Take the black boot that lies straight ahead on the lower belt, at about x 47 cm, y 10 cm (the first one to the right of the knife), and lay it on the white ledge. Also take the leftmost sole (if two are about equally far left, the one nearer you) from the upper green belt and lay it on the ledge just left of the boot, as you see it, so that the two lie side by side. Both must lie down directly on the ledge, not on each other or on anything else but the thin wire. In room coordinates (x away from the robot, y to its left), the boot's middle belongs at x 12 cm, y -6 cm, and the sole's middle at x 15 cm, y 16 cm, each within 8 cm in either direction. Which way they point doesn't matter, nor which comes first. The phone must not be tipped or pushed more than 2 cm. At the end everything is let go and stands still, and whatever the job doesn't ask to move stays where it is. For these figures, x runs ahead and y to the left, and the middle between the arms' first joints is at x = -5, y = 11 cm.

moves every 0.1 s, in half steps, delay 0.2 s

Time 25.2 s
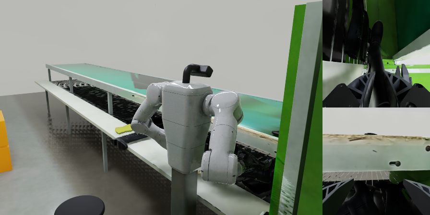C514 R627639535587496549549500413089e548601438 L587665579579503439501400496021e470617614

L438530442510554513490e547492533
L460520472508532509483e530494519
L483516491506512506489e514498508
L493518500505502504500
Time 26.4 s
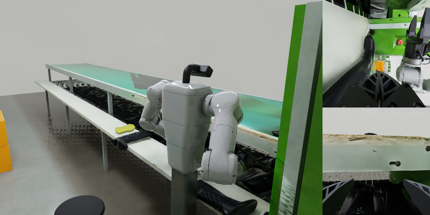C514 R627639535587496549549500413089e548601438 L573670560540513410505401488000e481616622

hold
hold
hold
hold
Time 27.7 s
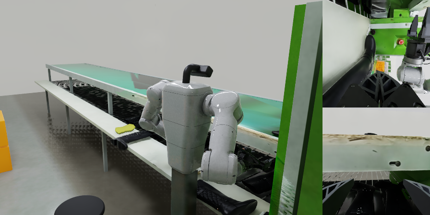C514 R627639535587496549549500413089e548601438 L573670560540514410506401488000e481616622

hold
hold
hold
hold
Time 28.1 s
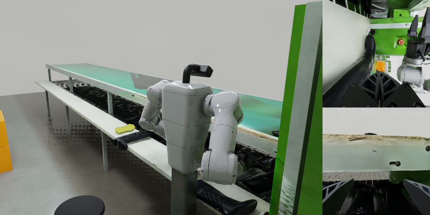C514 R627639535587496549549500413089e548601438 L573670560540514410506401488000e481616622

hold
hold
hold
hold
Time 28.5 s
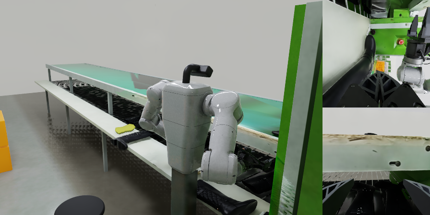C514 R627639535587496549549500413089e548601438 L573670560540514410506401488000e481616622

hold
hold
hold
hold
hold
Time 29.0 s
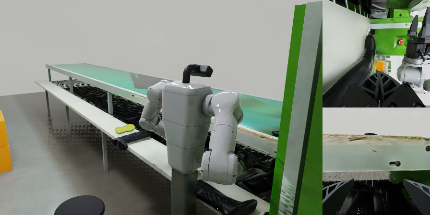C514 R627639535587496549549500413089e548601438 L573670560540514410506401488000e481616622

hold
hold
hold
hold
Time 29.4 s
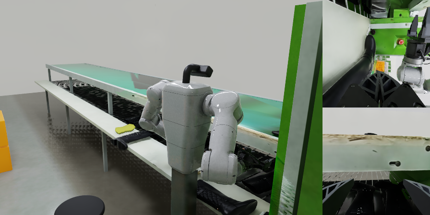C514 R627639535587496549549500413089e548601438 L573670560540514410506401488000e481616622

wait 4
R500506500499500503500 L497494511504498500514
R501512497497500506500 L495486519509496499513
R499514498495498508500 L494482525510494501509
R499514498493498509500 L492482526510494501500e479464527
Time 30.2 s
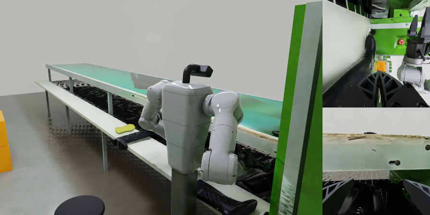C514 R627639535587497549549500413089e548601438 L573669561541516410506401485008e480615623

R502514499493498509500 L492482526510494501500e481460527
R502512499495498508500 L490484527513496502500
R499508498 L494488517507498500500
R499508498496498505500 L496488516506496499512
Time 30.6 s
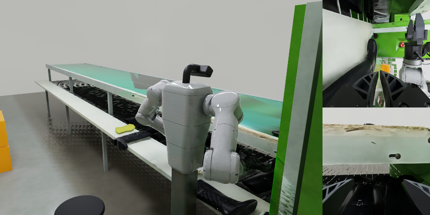C514 R627642534586505550550500413089e549599437 L571666565545522413508403479013e475609627

R501512497495498508500 L496484521509494499512
R502512499495498508500 L494480525510494501507e483462519
R502514499495498508500 L493480523510496501500e486460520
R501514497495498508500 L492480526512496500500
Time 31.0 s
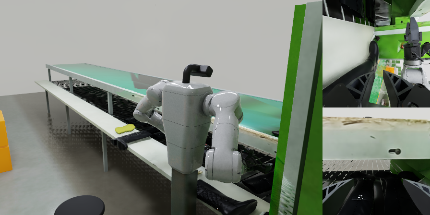C514 R627645534586510551551500414089e550598436 L570663569548527416508404473024e471604629

R499514498495500508500 L494480525512494500500
R499508498496500505500 L496488516507496500500
R500508500497498506500 L497486515507498500511
R501512497495498508500 L498480517509498499511
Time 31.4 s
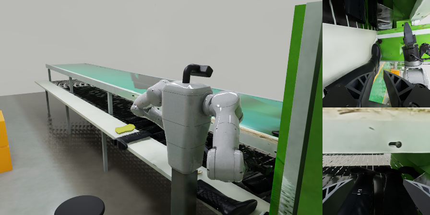C514 R627647533585516551551499414089e551597435 L569659573550533420510406467025e468597631

R501512497495498508500 L498474520511498498506
R499512498495498508500 L498476520511496498500
R502512499495498508500 L499474522511496498500
R502512499495500508500 L496476521511496498500
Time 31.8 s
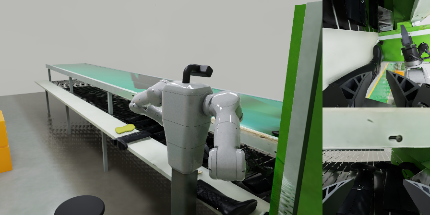C514 R627650533583523551552500415089e553596434 L568656575552538423510408461036e465592632

R499510498496500505500 L497480518509498499500
R499510498496498505500 L497480515509498499511
R501512497497498506500 L500474516510498497511
R501510497497498506500 L500472516511498498506
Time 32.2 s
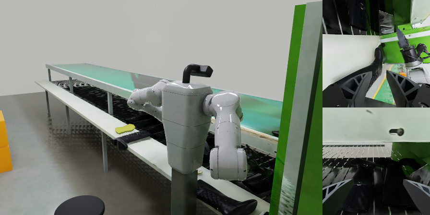C514 R627652533582528550553500415089e553595434 L568651579553543427511411456039e462586633

R501510497495498508500 L500474516511498498500
R499512498495498508500 L500472516510498497500
R499510498494500506500 L500472519511498498500
R501512497494500506500 L501472518511498498500
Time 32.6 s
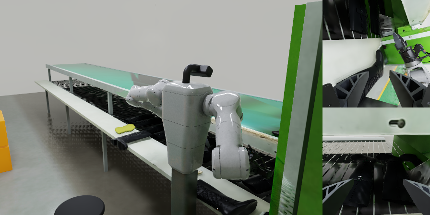C514 R628655532579534550554500416089e555594433 L568646581555547431510414450047e460581633

R502506499e514498496 L500482512506500499500
R500506500498498504500e514496496 L500482512506500499510
R497508499497498506500 L500476512510500497510
R498510497497498506500 L499472514512498497506
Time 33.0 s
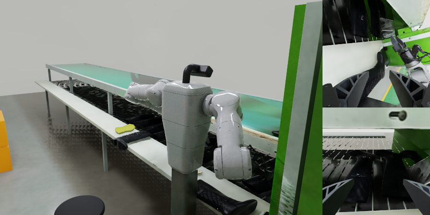C514 R628657531578539549554499416089e556594433 L567642584556550434510417445049e458576633

R498510497497498506500 L500472516511498498500
R498512497495500508500 L500472516511500498500
R499510498495500508500 L500474516511500498500
R499510498495498508500 L500472516510498497500
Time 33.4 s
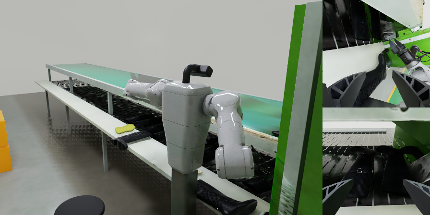C514 R627659531575544549555500416089e558593432 L567636586557554438510421440057e456571632

R499506498 L500480512508498498500
R498506497498500504500 L500482512508498498510
R497508495496500505500 L501476513508500498510
R497510495494500506500 L500472516511500498505
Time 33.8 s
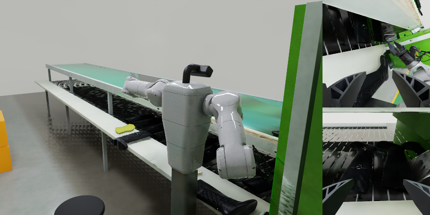C514 R627661530573549548555500416089e559593432 L567632588558557442509424435060e454567631

R497510495495498508500 L500472516512498497500
R498508497497498506500 L499472514511498498500
R497510495494500506500 L499472514511498498500
R495510496495500508500 L500472516512500497500
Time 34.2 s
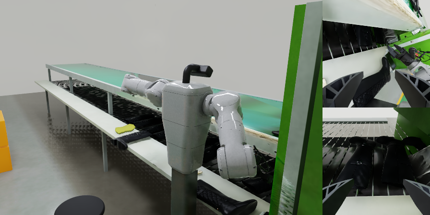C514 R626663529570553547555500417089e559592432 L567627591560560446509429430067e452562629

R497504499 L500480512508500498500
R498506497498498504500 L503480512508498498509
R494512494495498508500 L505476513508498498509
R494510494495500508500 L506472515511498498500
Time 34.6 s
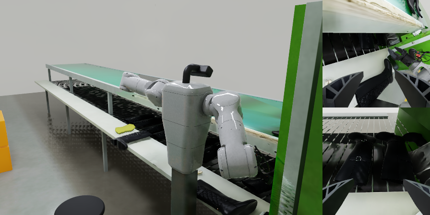C514 R625665528568558545555500417089e560592432 L567622593561562451509433426069e451559628

R494508494494500506500 L505474516512498497500
R493510492494498506500 L505472516511498496500
R494510494495498508500 L505472516510496497500
R494510494495500508500 L505476513511498498500
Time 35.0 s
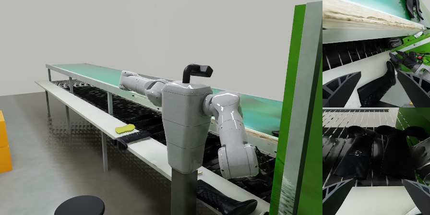C514 R624667527565563543556500417089e560592431 L568617596562565456509438422075e449556626

R495508496497500506500 L508478514511498498500
R494510494495500508500 L514476515510496497500
R494510494494498506500 L517476513510496497500
R497508495494498506500 L516476511510498497500
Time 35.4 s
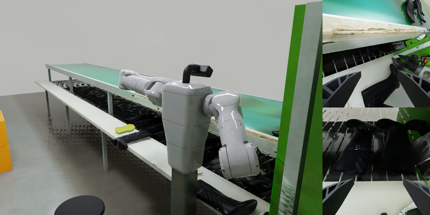C514 R622670525561568541556500417089e561592431 L569613599564567462511444418075e449555625

R496510493495500508500 L516476511510498494500
R496508493495500508500 L517476513510496494500
R497506495496500505500 L511482507508498498500
R498506497498500504500 L516482507505498497505
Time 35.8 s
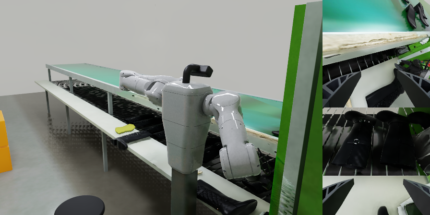C514 R621672524557573539557500418089e561592431 L572609602567568469512450414075e449556626

R494510494497500506500 L521482508507496496505
R494510494495498508500 L523482512509496495500
R494510494495498508500 L524480509509496495500
R497510495494500506500 L524480509507494496500
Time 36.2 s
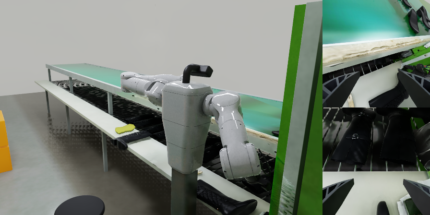C514 R620674523553576537557500418089e562592431 L575606604569568475514454412080e451559628

R497510495494500506500 L524480509507496496500
R495508496497500506500 L521482508507498496500
R497506495 L514486504
R498506497497500502500 L514488504503498498500
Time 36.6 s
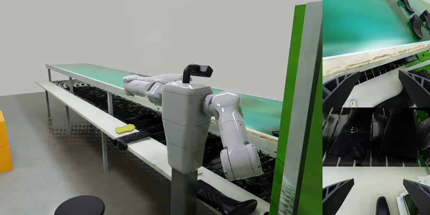C514 R619676522549580534557500418089e563593432 L580603607571568482517459410080e455564631

R497508495496498505500 L516488507505496497500
R495506496 L516486504504498495500
R497506495498500504500 L515488505505498497500
R497508495 L513490506
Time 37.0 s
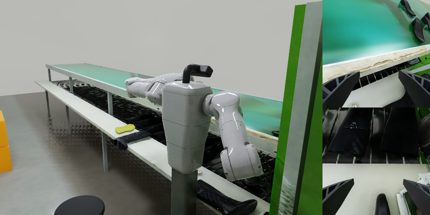C514 R618677521547582533558500418089e563593432 L582601608572568486518462409080e458568634

R500506496497500502500 L514488504502498496500
R498504497 L510490506
R499504498499500503500 L510492501503500498500
R496504498 L509494504
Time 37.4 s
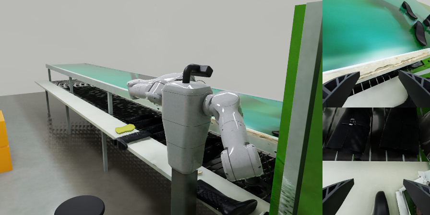C514 R617678520545583531558499418089e563593432 L585600610573567489520464409080e461571635

R499504498498500504500 L508494502502498499500
R498504497 L508494505
L508492502502500499500
R499504498498500501500 L508494502503500498500
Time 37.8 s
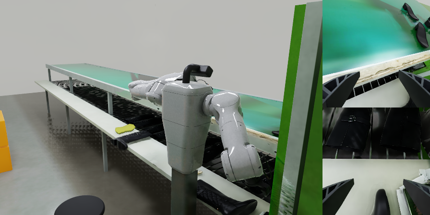C514 R617678520543585531558500418089e563594432 L586599610574567491521466408080e463573637

R499504498 L508494502
R498504497498500504500 L508494502502498499500
R496506498 L508494505
R501502497 L508492502501500497500
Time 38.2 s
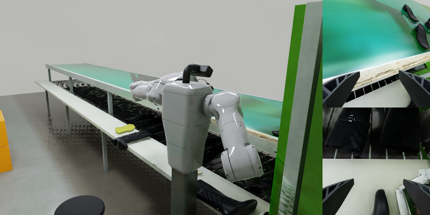C514 R617679519542586530558500418089e564594432 L587598611574567493521467408080e465574638

R498504497 L506494503503498498500
R498504497499500503500 L506494503
L506496499
L504498500
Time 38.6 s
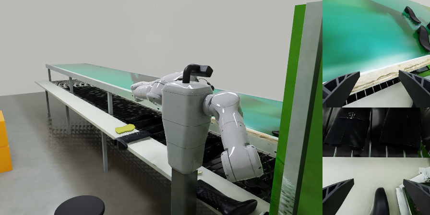C514 R616679519541586529558500418089e564594432 L588597612575567495522468408080e467575638

Re493506504
Re493506504
hold
hold
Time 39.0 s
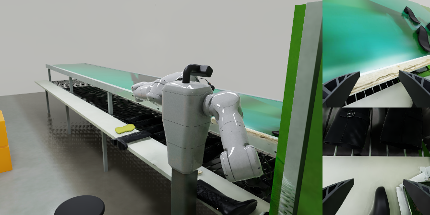C514 R616680519540587529558500419089e563594432 L589597612575566495522468408080e468576639

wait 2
R495508496501502497494 L508498505505490501500
R489518490501502495494 L514498508511480503500
R481522488502502496500 L516494495510484501500
R480520486502502496493 L518492494510486501500
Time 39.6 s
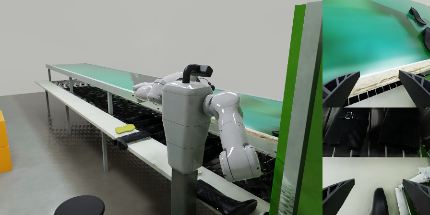C514 R616680518543585529557499418086e562594432 L590597614574567503529472409080e471577640

R481520488502504496493 L518494499511482503500
R481522488 L519494496510484501500
R487514494 L513494490506494499500e532476511
R489510493502502499493 L510496494505494501500e525466511
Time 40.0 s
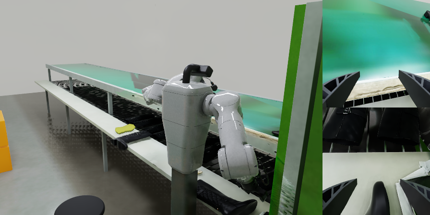C514 R613684516546583530556499417078e560592432 L593597616570568519543480412080e485581644

R489512493504502495493 L508492509511486503500
R485516490 L514492504508486502500
R486514492502502499500 L512496497505490501500e535454507
R491510493 L510494501506492499500
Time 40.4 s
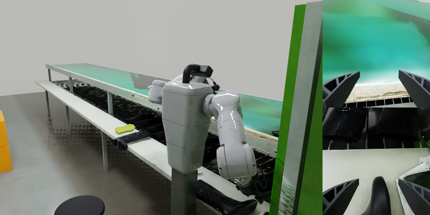C514 R612687514548582531555499416071e559592432 L595597616567568528551485415080e493577646

R490510494502502499493 L508492505507492500500
R492508495501502497493 L506496503505492501500
R490510494 L508492505507492500500
R491510493502502499500 L508494505507492500500e518442499
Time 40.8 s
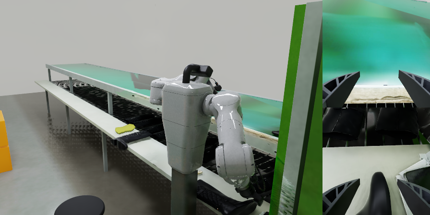C514 R611688513550581531554499416066e557591432 L596597616564568535556489418080e499569647

R492508495 L506494503505494501500
R491508496 L508492502504494500500
R492506498502500499500 L506496503504494500500e515456494
R494506497 L505496501505494501500
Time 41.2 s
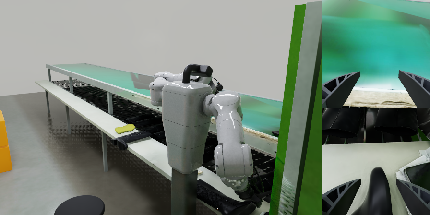C514 R609690512551580531553499415065e557591432 L598596617562567541561492421080e503559646

R492506495 L504494502
R495502499500502500460 L505498501503496501500
R496500500500502500460 L505500501503492501500e519454489
R500500500499500498460 L508496502505492501500e525442483
